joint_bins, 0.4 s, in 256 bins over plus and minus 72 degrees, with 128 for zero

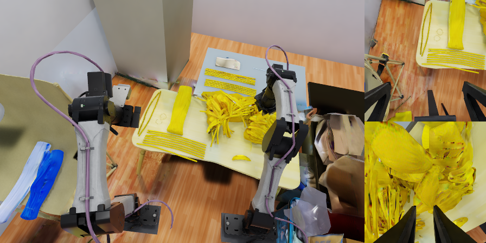R joints -6 138 135 -84 5 49, 474 -291 131, 5 -9 -99, -82 -57 1, 22. L joints 12 73 90 -78 7 12, 274 267 316, 49 -2 -87, -4 -100 0, 90. Camera -84 42 919, 51 3 -86, 10 -100 2

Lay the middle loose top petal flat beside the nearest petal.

132 137 137 122 141 137 130 128 128 128 128 128 128 255
